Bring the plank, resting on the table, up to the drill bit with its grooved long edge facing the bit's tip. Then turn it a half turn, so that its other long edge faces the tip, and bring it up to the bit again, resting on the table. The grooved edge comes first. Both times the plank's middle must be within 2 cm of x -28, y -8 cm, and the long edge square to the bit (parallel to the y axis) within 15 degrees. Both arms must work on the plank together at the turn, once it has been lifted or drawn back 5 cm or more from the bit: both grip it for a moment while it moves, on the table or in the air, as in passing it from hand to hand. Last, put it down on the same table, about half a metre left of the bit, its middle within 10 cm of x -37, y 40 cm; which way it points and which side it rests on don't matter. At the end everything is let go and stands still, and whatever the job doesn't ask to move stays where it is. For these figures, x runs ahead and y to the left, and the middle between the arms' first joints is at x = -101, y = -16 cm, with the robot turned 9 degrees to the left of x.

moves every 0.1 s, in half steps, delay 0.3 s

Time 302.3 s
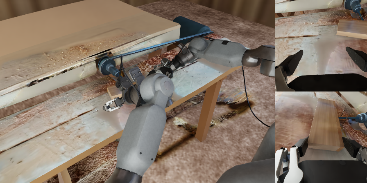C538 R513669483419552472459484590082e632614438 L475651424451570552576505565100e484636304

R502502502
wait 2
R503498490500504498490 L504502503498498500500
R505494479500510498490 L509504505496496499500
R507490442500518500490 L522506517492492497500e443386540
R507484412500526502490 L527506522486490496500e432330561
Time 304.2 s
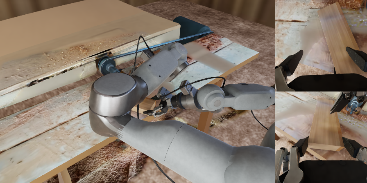C538 R508668439428552546544482588083e652641421 L492658436453586518561517578100e485583342

R490500484e477494507
R493500491e490484515 L506502501
R497500493 L504502501
R499500496 L504500501
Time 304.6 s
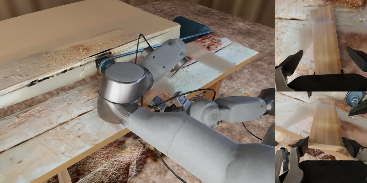C538 R503669429434552555555484582082e639647418 L493659438453587514559519579100e489579347

R499500496 L504500501
R499500494 L504500501
R499500494
R499500496
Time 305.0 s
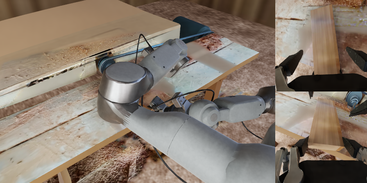C538 R503669429434552555555483582082e638646419 L493659438453587514558519579100e489579347

R499500496
R499500496
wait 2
L493514503498498500500
L487528506498496500500
L475548506
L467560507500496500500
L471548502
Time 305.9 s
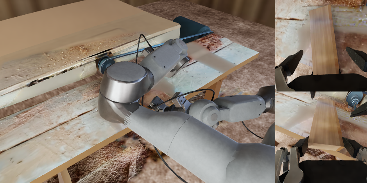C538 R503669429434552554555484582082e638645419 L493660438453587513558519579100e489580348

L482532499
L490514500
L494506499
L496502499
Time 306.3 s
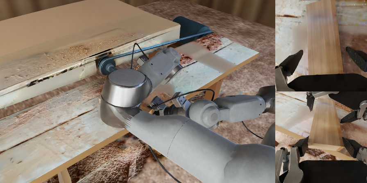C538 R503669429434552554555484582082e638645419 L488669440453587512557519580100e490584349

hold
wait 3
L500502500500500500460
L500502500500500500460
L500500500500500500460
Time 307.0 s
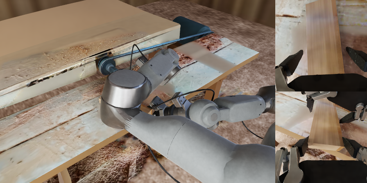C538 R503669429434552554555484582082e638645419 L487670440453587512557519580100e490585349

L500500500500500500460
L500500500500500500460
L500500500500500500460
R504496501500504500490 L508496503500504500490
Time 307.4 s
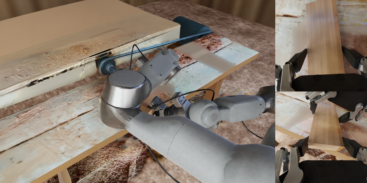C538 R503669429434552554555484582082e638645419 L487670440453587512557520580083e490585349

R510492501500508500490 L513492506500508500490
R520488501500516500490e481494505 L527488510500516500490
R526482502500522500490e473494504 L536484514500522500490
R524482502502524502490 L538484516502524500490
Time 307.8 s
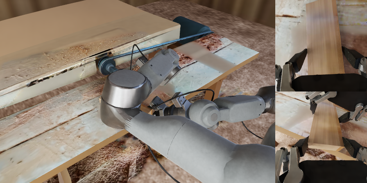C538 R504669429435552555556484581082e637646419 L488670440453587513558520579083e490585348

R522484501502524502490 L536484514502524502490
R518490501502516502490 L527490510502518502490
R510490501502510502490e486498500 L517490509502512502490
R504490503502506502490e489494504 L509492505500506500490
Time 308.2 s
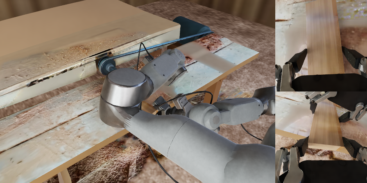C538 R509667429445553565568484571082e633647418 L496669442456588519570519569083e489584348

R497490504 L499490504e502486502
R497492504 L499492504e502486502
R499492506 L499490506
R499492506 L499490506
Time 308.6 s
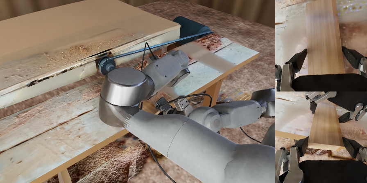C538 R512667429449553568573484567082e631648417 L499669443458588522575520564083e489583348

R499492506 L499490506
R499494504 L499492504
R499496504 L500496502
hold
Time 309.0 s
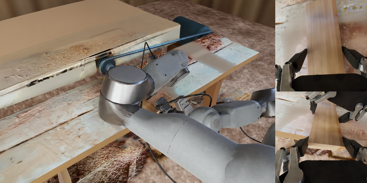C538 R511667429449552568573484567082e631648417 L499669443458588522575520564083e489582348

hold
R502498498500500500519
R503496496500500500519
R508490487500496500516
